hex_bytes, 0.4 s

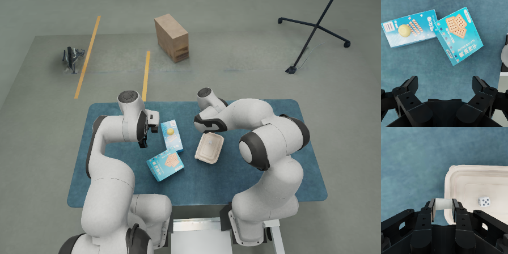R 133 1113 583, 22 97 -8, -33 0 -94, 25. L -219 918 433, 0 100 -1, 4 -1 -100, 85. Camera 1215, 0 88 47, 100 0 0

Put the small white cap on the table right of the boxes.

A3B6478DB800800800FFF800800800800800800002
